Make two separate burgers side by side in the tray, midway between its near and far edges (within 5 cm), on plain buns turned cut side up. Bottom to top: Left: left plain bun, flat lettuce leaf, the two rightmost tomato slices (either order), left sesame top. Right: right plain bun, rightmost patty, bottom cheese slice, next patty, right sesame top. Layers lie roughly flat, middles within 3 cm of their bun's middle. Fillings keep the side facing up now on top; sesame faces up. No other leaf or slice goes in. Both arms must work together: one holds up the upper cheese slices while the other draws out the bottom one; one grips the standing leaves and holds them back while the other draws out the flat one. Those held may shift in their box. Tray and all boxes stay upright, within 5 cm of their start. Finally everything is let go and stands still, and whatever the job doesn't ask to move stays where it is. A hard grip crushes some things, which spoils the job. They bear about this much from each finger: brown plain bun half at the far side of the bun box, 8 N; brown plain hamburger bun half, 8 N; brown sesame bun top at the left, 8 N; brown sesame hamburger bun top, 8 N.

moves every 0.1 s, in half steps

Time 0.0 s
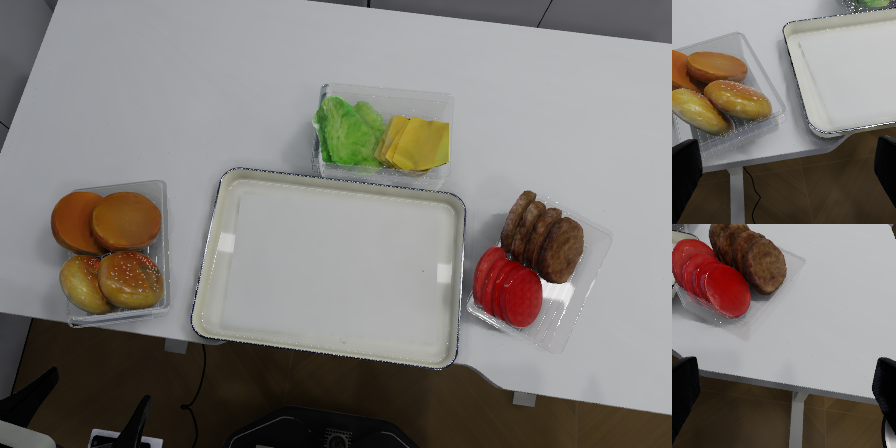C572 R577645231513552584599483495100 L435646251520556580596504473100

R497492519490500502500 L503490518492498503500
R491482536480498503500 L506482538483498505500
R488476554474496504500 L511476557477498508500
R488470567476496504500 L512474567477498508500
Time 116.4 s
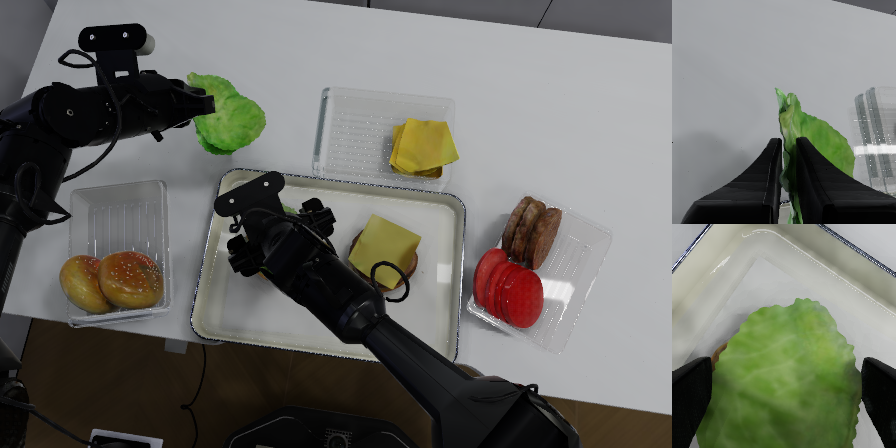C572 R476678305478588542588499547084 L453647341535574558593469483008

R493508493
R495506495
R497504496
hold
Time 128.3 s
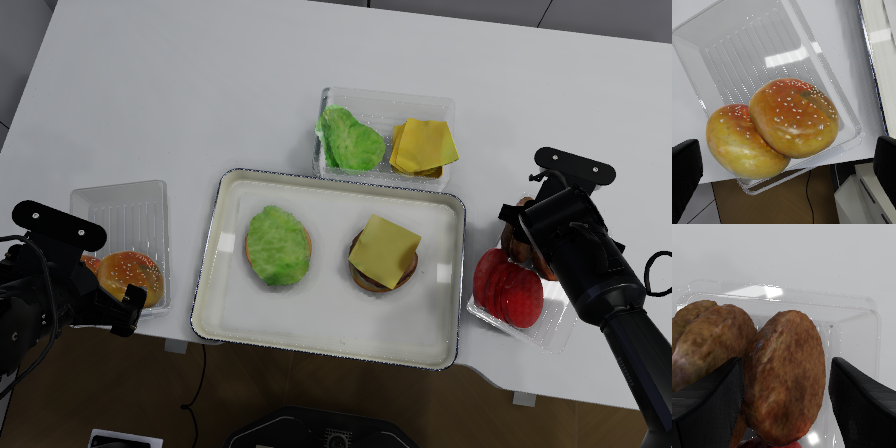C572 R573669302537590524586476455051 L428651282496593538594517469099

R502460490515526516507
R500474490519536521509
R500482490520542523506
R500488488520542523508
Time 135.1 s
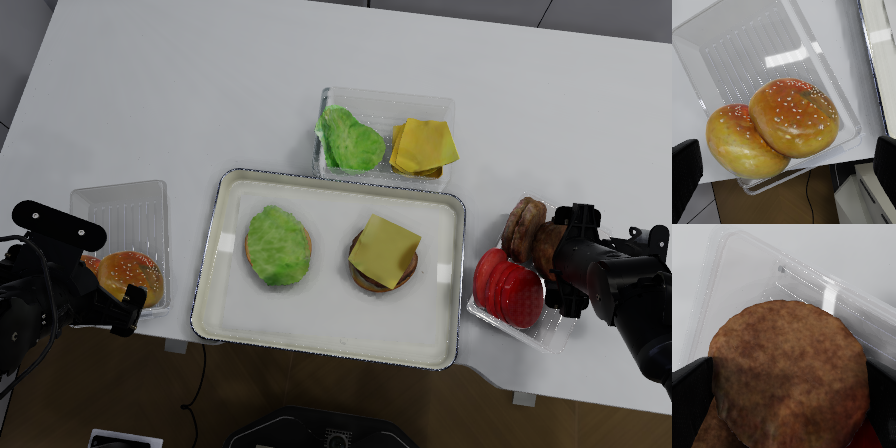C572 R576678299509591541493541409082 L428651282496593538594517469099

R500500500500500500506
hold
hold
hold
R504480497
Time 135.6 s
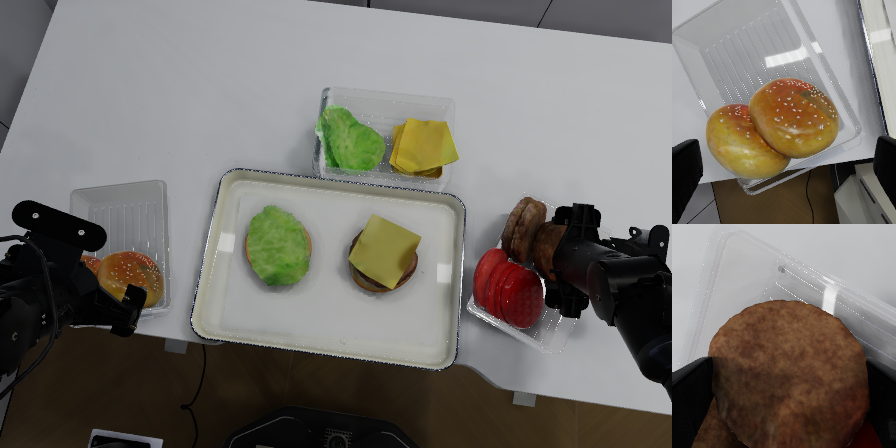C572 R576678299509591541493541409082 L428651282496593538594517469099

R505462495
R507438495
R508420499
R506408499
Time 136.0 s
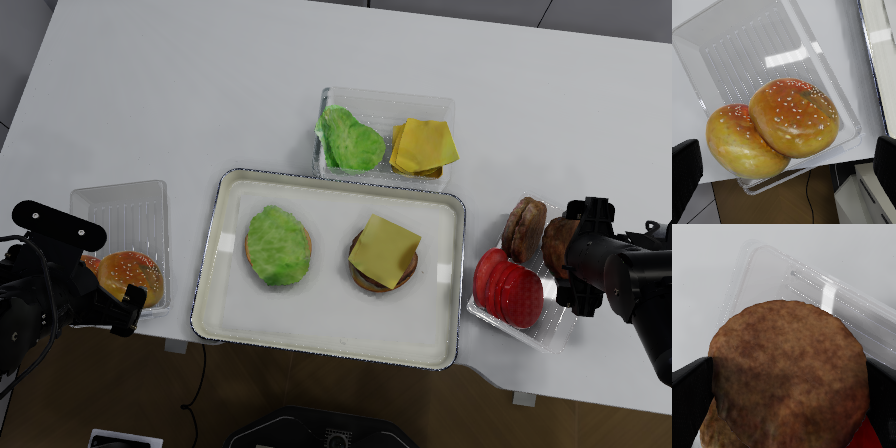C572 R577671298509591540493540409082 L428651282496593538594517469099

R505402495
R503430495
R503462495
R502486498
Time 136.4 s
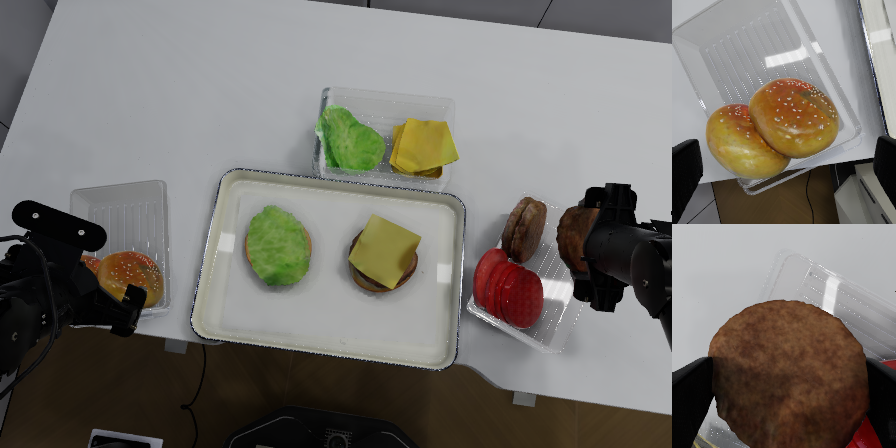C572 R577660298509591540493541409082 L428651282496593538594517469099

R502492498
R502492500
R502492500
R500492502
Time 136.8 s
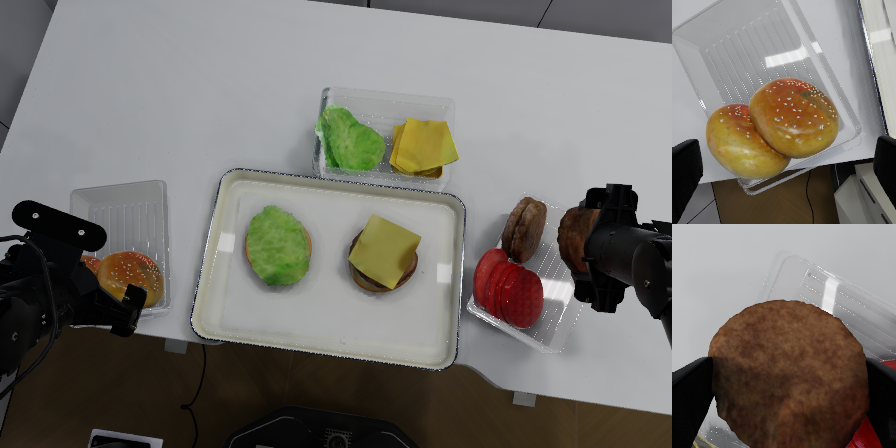C572 R577660298509591540493540409082 L428651282496593538594517469099

R500494502
R500496500
hold
hold
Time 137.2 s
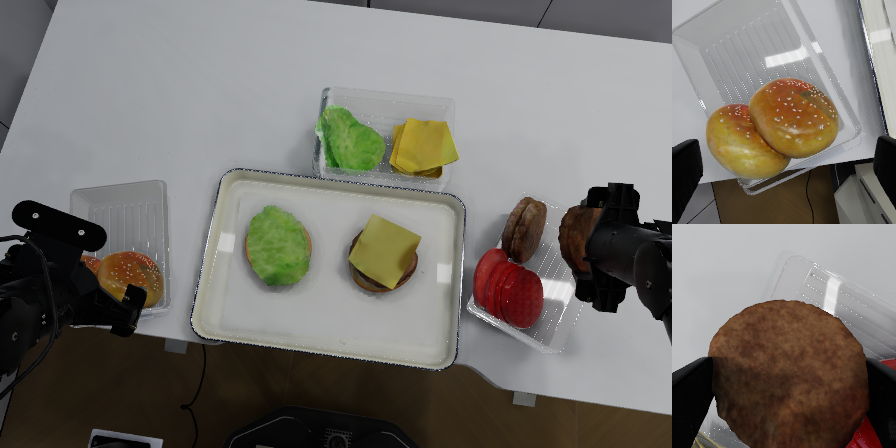C572 R577659298509591540493541409082 L428651282496593538594517469099

hold
R474496500498488490500
R447492500497478480500
R429488499498470472500
R425486499497468468500
